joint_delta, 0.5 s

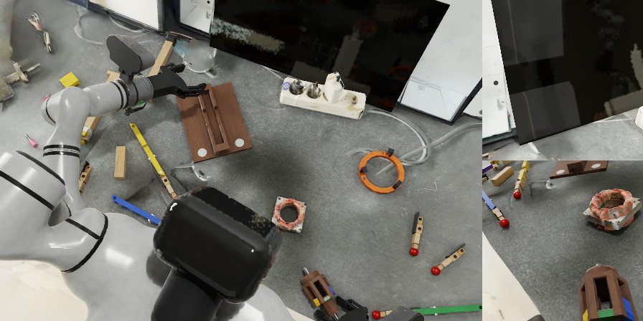R joints -11 82 -123 -75 -63 -54 80, 155 -198 19, 16 71 -68, 85 -45 -26, 50. L joints 1 -123 56 94 126 65 -130, 425 326 136, 78 -21 -58, -26 -97 1, 66. Camera 2 -65 1013, 32 19 -93, 51 -86 0

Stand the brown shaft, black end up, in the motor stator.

R502505497501497506503450
